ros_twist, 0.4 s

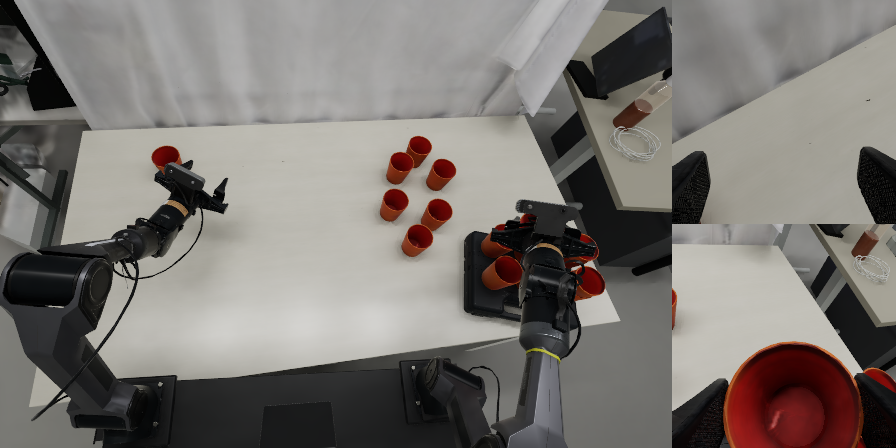R 266 -481 283, 68 -52 -52, -36 -85 38, 68. L 482 195 129, 89 -32 -33, -40 -89 -22, 82. Camera -1 2 865, 43 -13 -90, -7 -99 11

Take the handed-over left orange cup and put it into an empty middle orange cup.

right_twist: {linear: {x: -0.075, y: -0.021, z: -0.055}, angular: {x: 0.78, y: -0.08, z: -0.63}}
right_gripper: {position: 0.027}
left_twist: {linear: {x: 0.003, y: 0.211, z: -0.110}, angular: {x: -0.33, y: 0.37, z: 0.83}}
left_gripper: {position: 0.082}
